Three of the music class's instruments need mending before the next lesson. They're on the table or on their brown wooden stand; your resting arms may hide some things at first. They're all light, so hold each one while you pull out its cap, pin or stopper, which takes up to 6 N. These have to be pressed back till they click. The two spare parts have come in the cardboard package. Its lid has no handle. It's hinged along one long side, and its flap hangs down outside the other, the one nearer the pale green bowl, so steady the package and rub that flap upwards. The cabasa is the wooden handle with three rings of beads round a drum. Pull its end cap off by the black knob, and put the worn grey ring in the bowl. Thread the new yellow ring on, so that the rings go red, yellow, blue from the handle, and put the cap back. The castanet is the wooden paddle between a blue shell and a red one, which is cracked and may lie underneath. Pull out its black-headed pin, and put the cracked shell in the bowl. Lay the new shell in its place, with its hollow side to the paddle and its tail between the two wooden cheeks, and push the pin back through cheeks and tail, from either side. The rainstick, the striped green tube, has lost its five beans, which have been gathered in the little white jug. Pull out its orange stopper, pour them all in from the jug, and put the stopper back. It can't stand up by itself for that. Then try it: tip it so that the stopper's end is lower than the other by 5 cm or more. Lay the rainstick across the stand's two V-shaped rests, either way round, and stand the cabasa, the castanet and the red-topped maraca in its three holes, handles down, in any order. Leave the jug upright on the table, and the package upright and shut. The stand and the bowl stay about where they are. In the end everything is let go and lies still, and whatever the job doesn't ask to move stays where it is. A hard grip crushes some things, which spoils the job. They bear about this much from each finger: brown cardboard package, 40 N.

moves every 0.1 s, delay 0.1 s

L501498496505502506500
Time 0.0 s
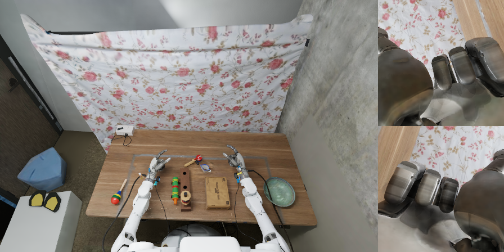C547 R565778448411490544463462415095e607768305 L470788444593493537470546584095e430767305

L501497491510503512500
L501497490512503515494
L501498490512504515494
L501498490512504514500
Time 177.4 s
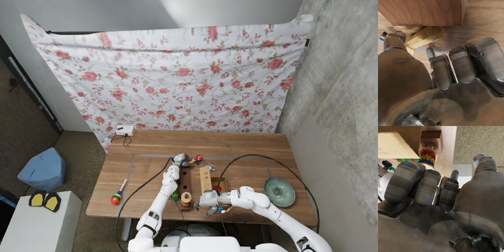C547 R522779351486598488577503436035e637741299 L507826456552585509457517589045e456763328

L502502500500500500460
L502500500500500500460
L502500500500500499484
L501500500500500499485
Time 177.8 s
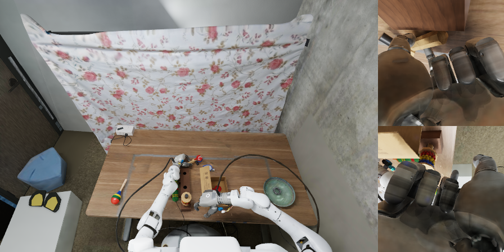C547 R522779350486598488577503436035e637741299 L507827456552585509457517588017e456763329

L501500500500500500485
L501500500500500500485
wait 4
R503494514497505502500 L500488500
R506489527494509505500 L500477499
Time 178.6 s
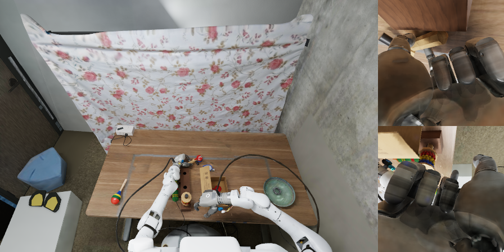C547 R522778351485598487576503436035e637741299 L507827456552585509457518588017e456763328

R508490529495509504500 L499475501
R508489530494510505505 L495474499504499501490
R508487532493511506505 L492473494507499502490
R509490529495510504500 L494477493507499501490
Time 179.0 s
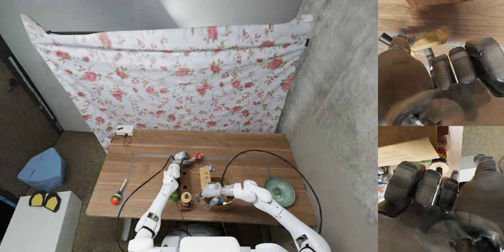C547 R524774361476595481567502426037e636742300 L507817455552585511456515589017e454765325

R507491525495508504500 L493476490508498502490
R506490524494508505500 L490471487511497503490
R507489528493509505500 L490466485513498502490
R505493518496506503500 L493480489508499501490
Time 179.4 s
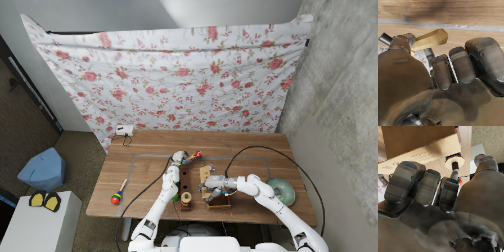C547 R526770371467591476558499418038e635743302 L505806452549584524454501589017e449769317

R505493518496506503500 L491481488507498502490
R504491521494507504500 L489473486510497502490
R506489526493508505500 L490466483512498502490
R503492517495505504500 L493480487508499501490
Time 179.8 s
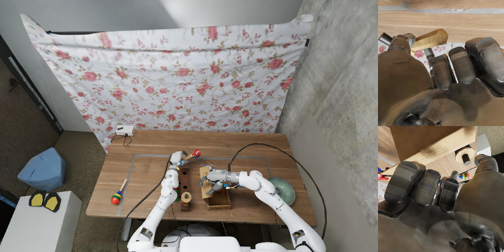C547 R528767379460587472550496414038e633744305 L502796447546581536452489587017e446772309

R503493517495505503506 L492481486508498502490
R502492519493506504506 L490475482511497502490
R502489524492508505500 L490469478513497502490
R501493516495505504500 L493483484507499501490
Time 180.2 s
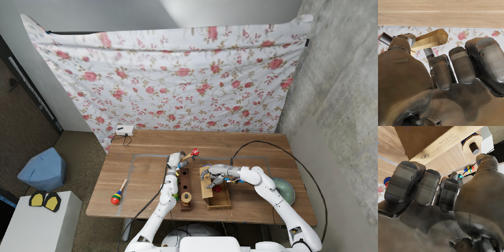C547 R529763386452582469543491410043e631745308 L499786441542577548450475583017e443774301

R500493515495504504500 L493485483507499501490
R499492519492506505500 L490478479511498502490
R499489523491507505500 L490475474513498502490
R496488522491507505506 L491479471513498502490
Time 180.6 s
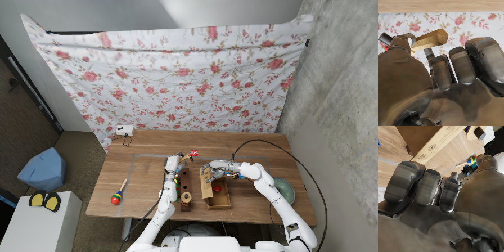C547 R528760394445576465536484408043e629747312 L496778433540570559449463578017e440774291

R494488522491506506506 L490480470513498502490
R494489520491506506500 L491482470512498502490
R493490519490506505500 L492483469512498502490
R490489518490505505500 L493484467512498502490
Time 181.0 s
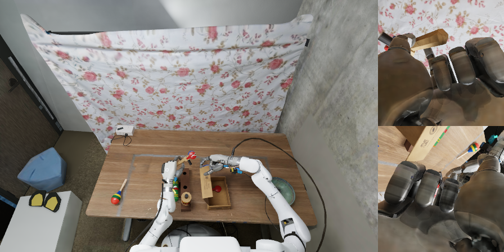C547 R526756402436566461529474408048e624748318 L492769422536559573447448568017e437774279

R489489518490505505500 L493485467512498502490
R488489517490504505500 L493485466512499501490
R488490515491504505500 L495487468511499501490
R489491512493503504500 L495489473509499502490
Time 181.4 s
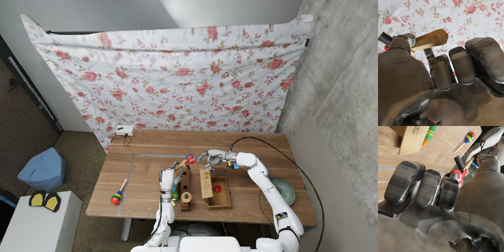C547 R522752408429556457525463410049e620748324 L490762410533546583447436556017e435772269

R491493510494502503500 L497491478507499501490
R494495506496501502500 L498493486505500501490
R493495506495502502500 L499497494
R492495506494502502500 L499498498
